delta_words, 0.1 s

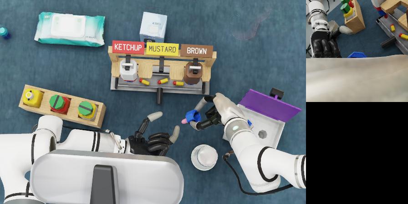R 110 983 140, -88 48 1, 29 52 80, 35, tips -18 94 121, -34 129 145, -32 81 87, -42 81 67, -56 83 55. L 39 1000 131, 59 -2 81, 70 50 -50, 55, tips -2 87 129, 12 138 147, 18 80 84, 35 78 77, 50 82 63. Camera 1124, 0 98 18, 100 0 0

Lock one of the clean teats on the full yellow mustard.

R left 15 up 4 near 1 ccw 3 tipleft 4 close 35t500500500 L left 4 down 2 near 5 tipaway 2 cw 2 tipleft 1 close 3t500500500
